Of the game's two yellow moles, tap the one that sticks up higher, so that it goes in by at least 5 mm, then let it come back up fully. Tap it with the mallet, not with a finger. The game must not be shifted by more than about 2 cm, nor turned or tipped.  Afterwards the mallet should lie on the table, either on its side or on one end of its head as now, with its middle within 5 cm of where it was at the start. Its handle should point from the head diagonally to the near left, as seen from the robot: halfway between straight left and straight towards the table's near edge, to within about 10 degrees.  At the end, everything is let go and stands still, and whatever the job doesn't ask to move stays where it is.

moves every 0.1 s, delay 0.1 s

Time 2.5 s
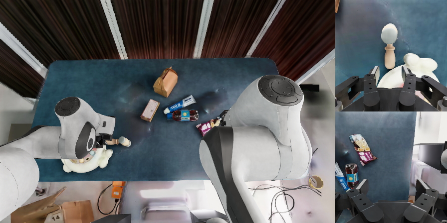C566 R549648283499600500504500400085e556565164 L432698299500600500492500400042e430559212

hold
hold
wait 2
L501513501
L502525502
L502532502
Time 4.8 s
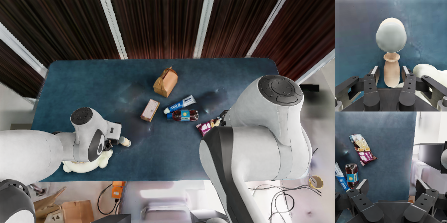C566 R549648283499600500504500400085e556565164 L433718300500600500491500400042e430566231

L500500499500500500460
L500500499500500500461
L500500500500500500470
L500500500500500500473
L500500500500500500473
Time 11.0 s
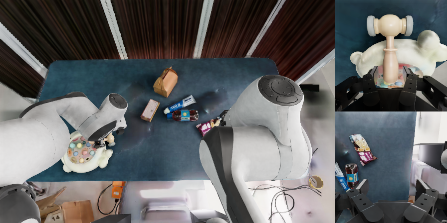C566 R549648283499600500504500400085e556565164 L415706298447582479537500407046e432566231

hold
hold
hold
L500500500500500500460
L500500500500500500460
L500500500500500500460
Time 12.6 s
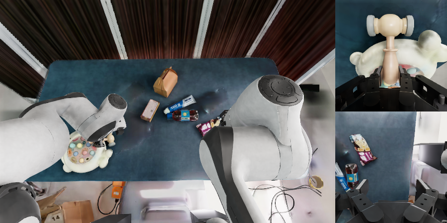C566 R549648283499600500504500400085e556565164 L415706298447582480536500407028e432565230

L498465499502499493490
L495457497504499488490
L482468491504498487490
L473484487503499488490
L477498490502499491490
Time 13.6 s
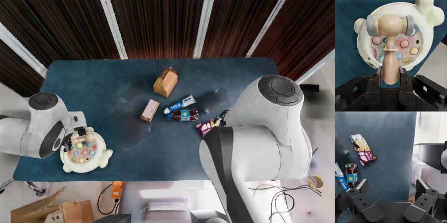C566 R549648283499600500504500400085e556565164 L395690290476596488541499409028e425557205

L477505491504500491490
L486503494502500495490
L492502497501500498490
L492503498501500498490
L486503495
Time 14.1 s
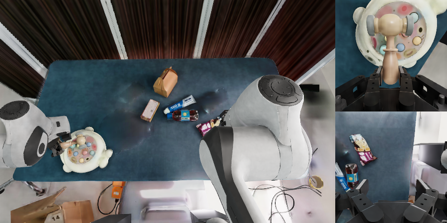C566 R549648283499600500504500400085e556565164 L386692287485598492541499409028e423557204

L488503496501500498490
L494502499
L494502499500500498490
L493502498
L493502499501500498490
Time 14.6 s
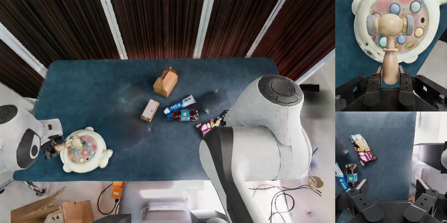C566 R549648283499600500504500400085e556565164 L381693285487599492542498409028e422557204

L494501499
L495502499
L498501500
hold
hold
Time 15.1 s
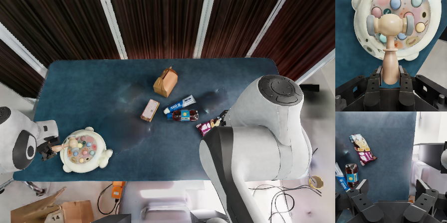C566 R549648283499600500504500400085e556565164 L379693284489599493542498409028e421558205

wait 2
L501507501
L502512501
L502514500
L502510500
L501507500
L501504500
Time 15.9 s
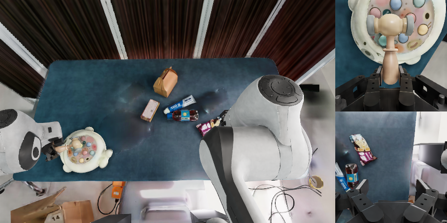C566 R549648283499600500504500400085e556565164 L379698284489599493542498409028e420558209

L501505500
L500505500
L500508500
L500507500
L500503500
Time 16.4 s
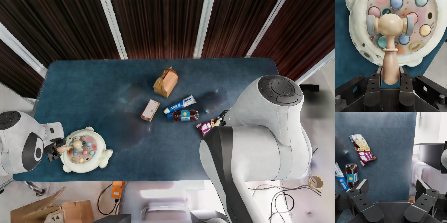C566 R549648283499600500504500400085e556565164 L380701285489599493541498409028e420559211

hold
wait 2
L500489499
L500478499
L516471502500497498490
L532473506501494497490
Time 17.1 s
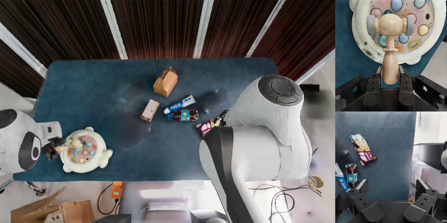C566 R549648283499600500504500400085e556565164 L380696285489599493543499410028e421558207

L541486509501493497490
L536496507501494497490
L530501505501495497490
L532500507501495498490
L535499508501494498490
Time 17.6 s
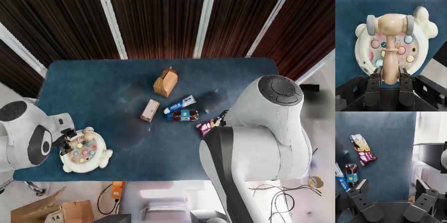C566 R549648283499600500504500400085e556565164 L398690289495600495552498415028e425557201

L534501507501494498490
L532503506502495498490
L533504507502495498490
L533505507502494497490
L532508508501494498490
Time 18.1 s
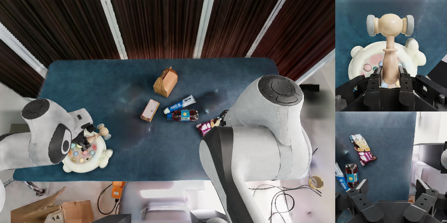C566 R549648283499600500504500400085e556565164 L416691293499600497561498421028e427557202

L531511508502495498490
L531512508502495498490
L525519506502494498490
L519527504501494498490
L517530504502495498490
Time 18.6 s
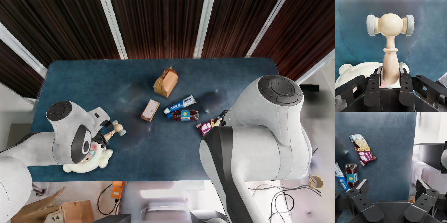C566 R549648283499600500504500400085e556565164 L431698296503600501569498428028e429558209

L511528504502497498490
L504524502501498499490
L499522501
L500518502501499500490
L501513502
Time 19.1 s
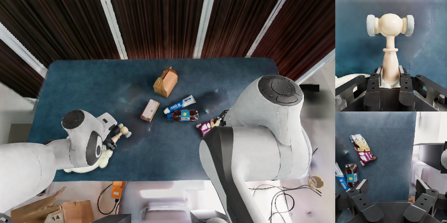C566 R549648283499600500504500400085e556565164 L435712297505600502573498432028e430562222

L502509500
L501508500
L500507501
L500508501
L501508501
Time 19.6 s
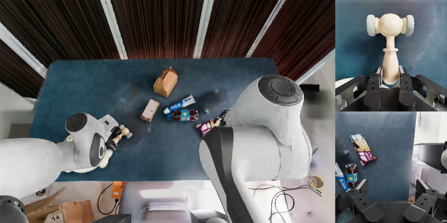C566 R549648283499600500504500400085e556565164 L435716297505600503573498432028e431564227

L501508501
L500506501
L500503501
hold
hold
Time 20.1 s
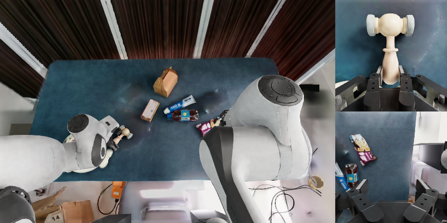C566 R549648283499600500504500400085e556565164 L435719297505600503573499432028e431565230

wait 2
L500501500500499499519
L500501500500499499519
L500501500500500500519
L500500501500500500512
hold
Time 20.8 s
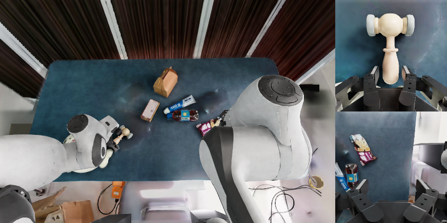C566 R549648283499600500504500400085e556565164 L435719297506600503573498432045e430565230

hold
hold
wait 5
L500487500
L500475500
L500456499
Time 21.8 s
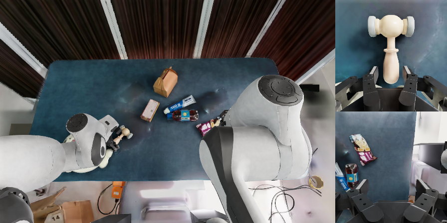C566 R549648283499600500504500400085e556565164 L435716298506600503574498432046e430564227

L500449497
L500448497
L499452497
L499475498
L499494499
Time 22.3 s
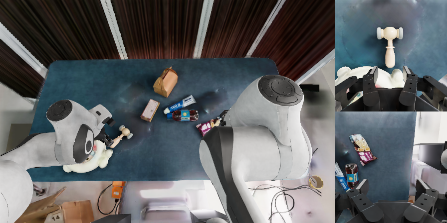C566 R549648283499600500504500400085e556565164 L435691297506600503574498432046e430557204

L499506499
L499503500
L499498500
hold
hold
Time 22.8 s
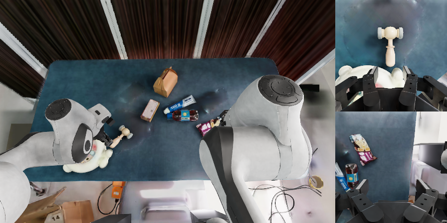C566 R549648283499600500504500400085e556565164 L435691297506600503574498432046e430557203

hold
hold
hold
hold
hold
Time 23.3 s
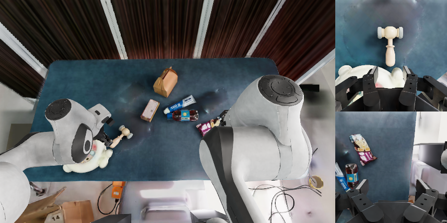C566 R549648283499600500504500400085e556565164 L435692297506600503574498432046e430557203

hold
hold
hold
hold
hold
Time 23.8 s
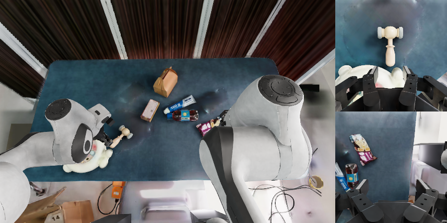C566 R549648283499600500504500400085e556565164 L435692297506600503574498432046e430557203

hold
hold
hold
hold
hold
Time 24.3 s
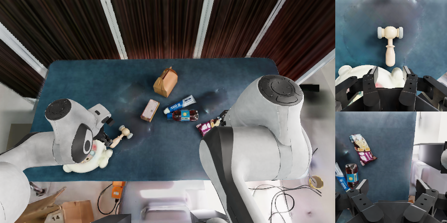C566 R549648283499600500504500400085e556565164 L435692297506600503574498432046e430557203

done
